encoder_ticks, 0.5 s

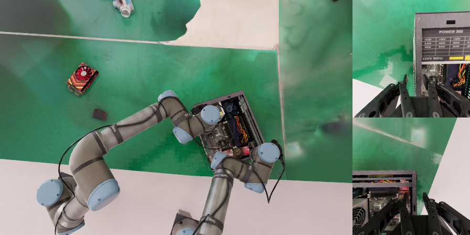R joints -95 -91 -118 -56 86 49, 459 -521 147, 8 -10 -99, -81 -59 0, 48. L joints -129 -129 -63 -79 89 -75, 500 -245 145, 0 0 -100, 59 -81 0, 48. Camera 208 -202 1396, 25 8 -96, 32 -95 0
972,1015,705,1408,3025,2605,48,584,575,1336,1148,3061,1195,48

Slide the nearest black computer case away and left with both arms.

976,1017,700,1413,3019,2608,0,585,574,1338,1147,3061,1196,0
